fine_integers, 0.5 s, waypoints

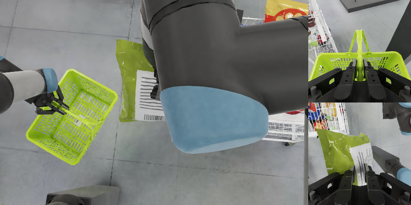R 323 -15 1415, -7 1 -100, -99 13 7, 17. L 364 348 775, -32 -68 -67, -91 42 0, 12. Camera 164 -11 1911, 22 2 -97, 10 -99 0
32291,-1500,141454,20450,-23252,-822,1726,36367,34829,77548,12770,-19952,5667,1180

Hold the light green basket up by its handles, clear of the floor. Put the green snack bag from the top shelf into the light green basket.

32624,-1077,141411,20417,-23256,-875,1695,36519,35110,77974,12766,-19999,5692,0
